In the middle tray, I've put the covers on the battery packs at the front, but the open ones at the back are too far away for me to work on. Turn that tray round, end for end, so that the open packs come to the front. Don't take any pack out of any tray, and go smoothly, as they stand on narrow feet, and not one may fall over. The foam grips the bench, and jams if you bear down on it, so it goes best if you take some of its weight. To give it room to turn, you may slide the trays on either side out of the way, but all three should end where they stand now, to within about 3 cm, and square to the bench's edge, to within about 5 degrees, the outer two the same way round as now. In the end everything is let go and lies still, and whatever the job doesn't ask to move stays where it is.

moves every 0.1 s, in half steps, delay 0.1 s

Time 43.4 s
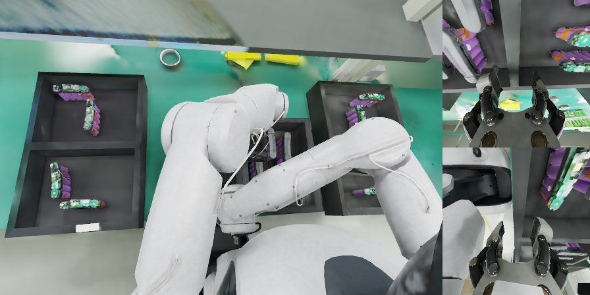C571 R534701256501600500494500600058e600606284 L557702320499600499400499496063e513587280

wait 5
R502504502500502500500 L502504500
R504510502 L506508502
R504524504 L508522502500502500500
R506534506500504500500 L508536502
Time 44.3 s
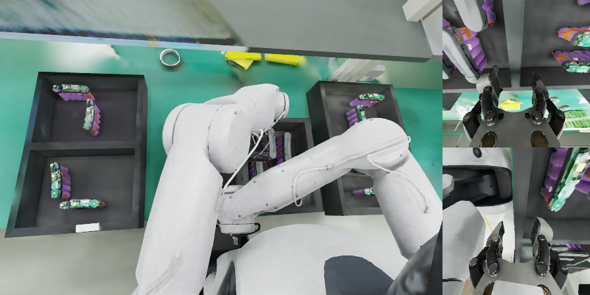C571 R534703256501600500495500600058e600607284 L558703321499600499400499496063e513589280

R504540504500502500495 L502542500
R502542502500500500495 L500542498e498544500
R502542500500500500494e502540492 L498542498e494546500
R502542498e505544490 L502542496
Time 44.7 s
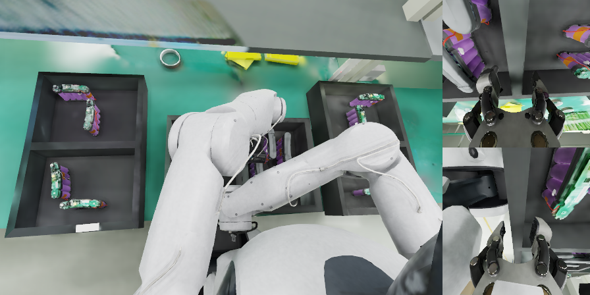C571 R535710257500600500496500600053e600611283 L558710321499600500400499497064e515596280

R502536496 L502536498
R502530500 L502530498
R502520500 L500520498
R502510498 L498512498
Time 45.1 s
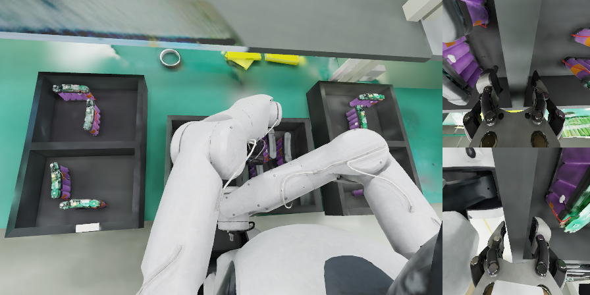C571 R535717257501600500497500600051e600617282 L559717321499600499400499497064e515603279

R500504500500500500460 L500504500500502500460
R498502502500500500460e506512498 L500500502500502500460e488510501
R498500500500500500462e506514498 L500500502500500500460e486510501
R500500500500500500476 L504500498500498498467
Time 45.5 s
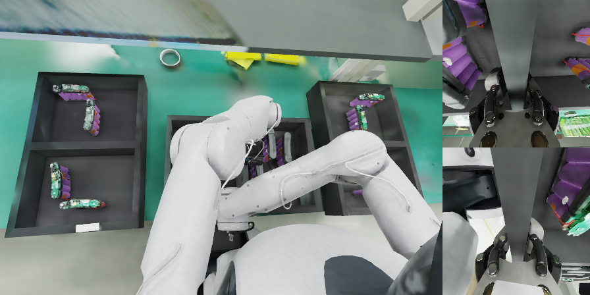C571 R535718256501600500496500600025e600618282 L558718321498600499400498498031e515604279

R500500500500500500476 L504500498500500498473
R500498500500500500476 L504500498500500500473
R500496504 L504498502500500500473
R500494506 L504494504
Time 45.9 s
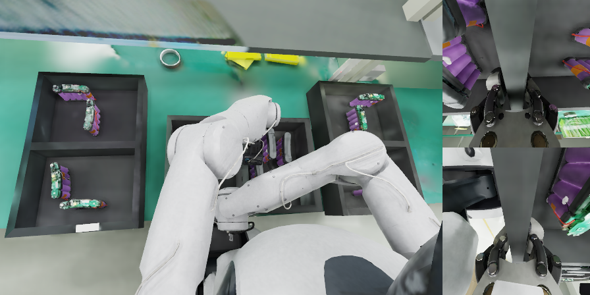C571 R535718256501600500496500600025e600619281 L558718321499600499400499497028e514605279

R499490510 L504492508502500498490
R499488516502500500490 L503488512
R499486516e510502503 L503486514
R499484516e510502503 L503482514
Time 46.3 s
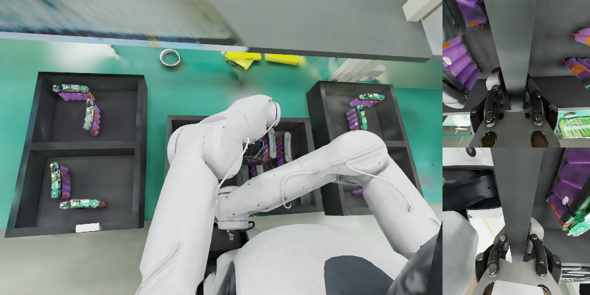C571 R535717257501600499496501600025e601619282 L558718322499600499400499498028e513605279

R495482514 L503478510e488494503
R495480512 L501474510e484490505
R499474512 L503470510502498498490
R503470512504498500490 L503464510502496500490
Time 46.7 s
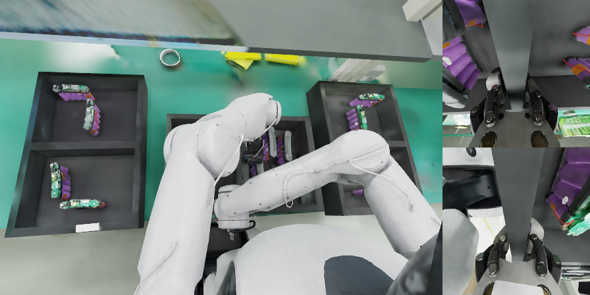C571 R535714257501600499496501600025e602618282 L558716322499600499400499498028e512604279

R507468516504494500490 L497460520504492500490
R511466519504490502490 L493458524504488498490
R521472519504484502490 L488464527502482498490
R527478524504480500490 L484470531502478498490
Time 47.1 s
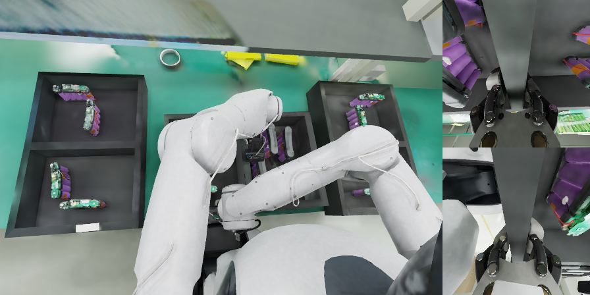C571 R538709257501600499488501599025e605614284 L556711323498600499401498490028e509601280

R537488526504474500490 L480478537504472498490
R544492529504470500490 L476484537502468498490
R552494531504468500490 L476486535502466498490
R556494531504466500490 L474486533502464496490
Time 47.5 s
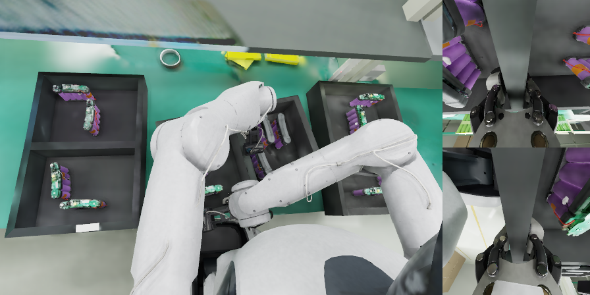C571 R545708259501600499470501596025e611610286 L550710328498600499404498472028e506601281

R560494533504464500490 L474486529502462496490e488490503
R560494535504464500490 L474486527502460496490e490486503
R558492535504464502490 L473482521504462500490
R558492537504464502490 L475480519504462498490
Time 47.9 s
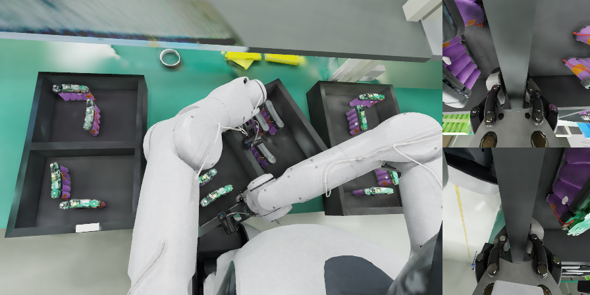C571 R558708263501600500446501584025e620603287 L544710331499600498415498448028e503602281

R560492535504464500490e560474495 L481482509504462496490
R562494530504464500490e563480491 L486486501502462496490e478478503
R563494528502466502490 L488486493502464498490e486468503
R562492532502466502490 L490480493504464500490
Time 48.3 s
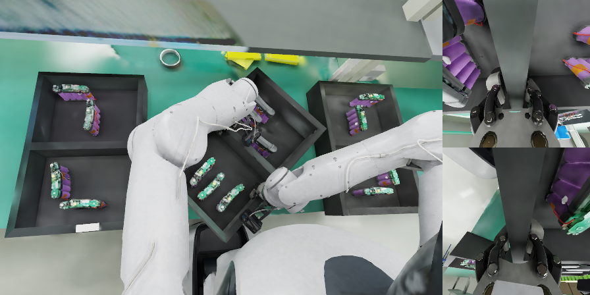C571 R572708268501600500423500564025e632597285 L539711328499600498435497424028e496601281

R566492540504466500490 L496478496504464498490
R568492540504466500490 L502478496504464496490
R542494528504480500490 L504480504504478496490e502468502
R540494530504480500490e541490484 L506480504504478498490e508466502
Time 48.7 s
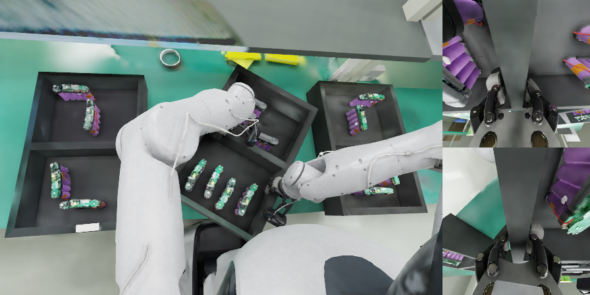C571 R583708273501600501412500547025e642592283 L538711325500600498452498412028e493599282

R550496539502470500490e545482480 L504478502504470500490
R542496534502480498490 L508480504506478498490
R540494536502482500490 L510478507506478498490
R547496547504472500490 L510478505504470498490
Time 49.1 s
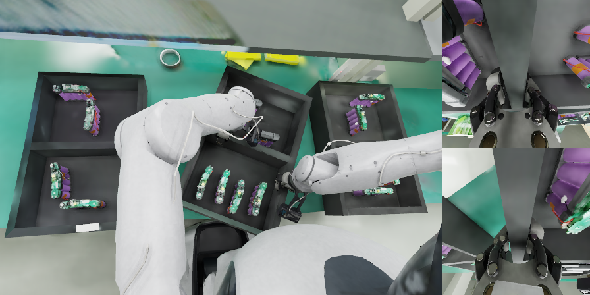C571 R591708278500600500405500531025e648589280 L538711321499600498467498406028e493596282

R542494542504480498490e502460492 L512480509504478498490
R540494544502480500490e490456497 L511480511506478498490
R547496555502470498490 L512480507506470498490
R549496561506472496490 L516480509506470498490
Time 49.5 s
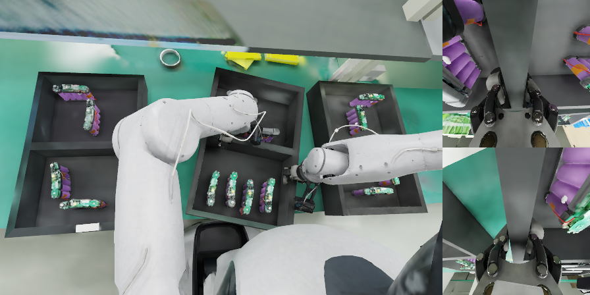C571 R599708285499600500401499514025e649583278 L540710318500600498484498401028e493596282

R537496554504476498490 L511480511504474498490
R528500544502482498490 L509484513504480498490
R522502535502486498490 L509488515504484498490
R515514523502492498490 L507502516504490498490
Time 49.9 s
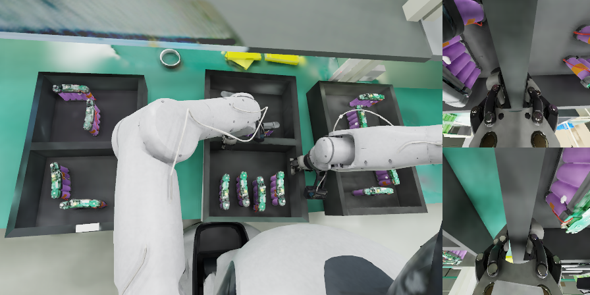C571 R606708294499600501400499498025e648579278 L541710317500600498500498400028e492596282

R511526515 L505512516504494498490
R507528510 L503514518
R506524506502498498490 L503510516
R506518506 L501504518
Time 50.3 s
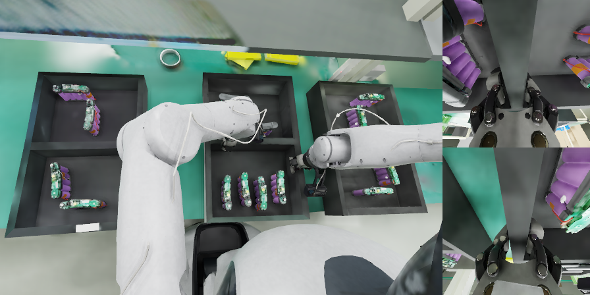C571 R607713296500600501400500496025e646582279 L542715317500600499503499400028e494600282

R504516506 L501502518
R504514502 L501500516
R504512500 L501498514
R502512498 L499498512
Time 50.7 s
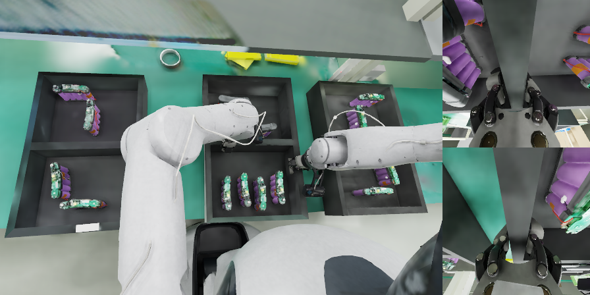C571 R607715296500600501400500496025e645584280 L542717317500600499503499400028e494601281

R502510494 L500500508500498500490
R502508492498498500490 L498502504
R501506490 L496502502
R501504490498500500527 L496502504502498500537
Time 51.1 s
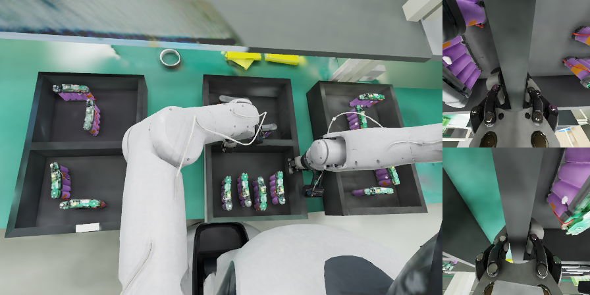C571 R608717296500600502400500495025e645585280 L543717317501600498503498400028e495602281

R501502490498500500527 L496500504500498500537
R500502494498498500522 L496500502500498500532
R502502502500498500505 L496500500500500500513
hold
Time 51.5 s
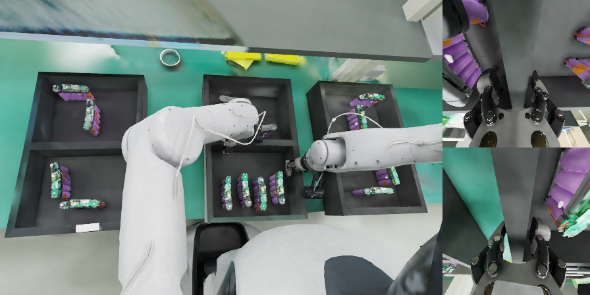C571 R608717294500600500400500496049e645585280 L543717317501600499504499400062e495602281

hold
hold
hold
hold
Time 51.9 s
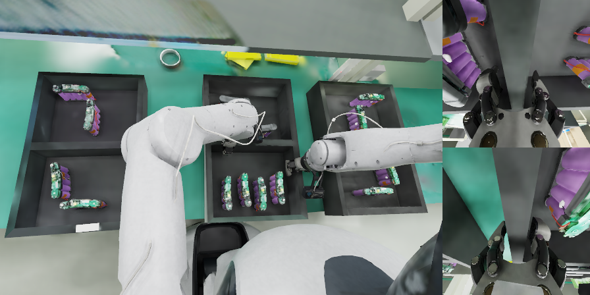C571 R608717294500600500400500495049e645585280 L542718317501600499504499400064e494601281

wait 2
R500488500 L500488500
R500476500 L500478500
R500442500 L500442502
R502414500 L502414502
R510410507502506500500 L490410505
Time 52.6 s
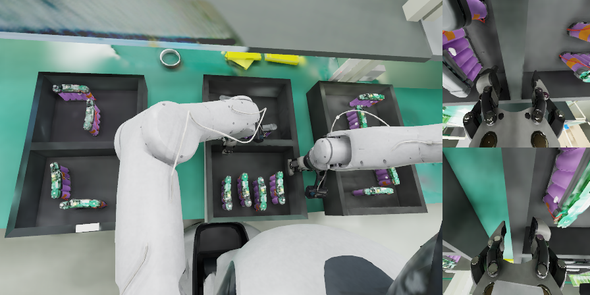C571 R608710294500600500400500495049e647580278 L542710316500600498504498400064e492597282

R519420511502512500500 L476424503
R537452514502520500500 L450456499
R547478517502524500500 L436480498
R545494511500522498500 L438496497
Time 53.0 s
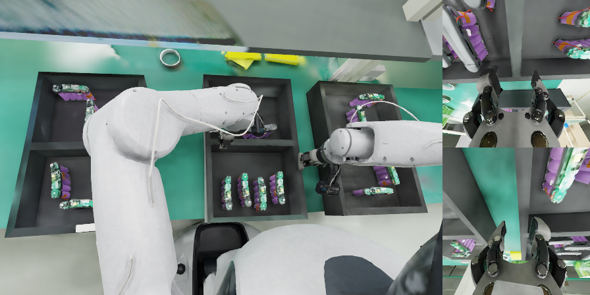C571 R612698296500600501400500504049e653570272 L535698317501600499503499400064e484587280

R545496515500524500500 L438498495
R549498517500526500500e537510476 L432498494
R555498519500528500500 L422500496
R533498512500518500500 L454500497
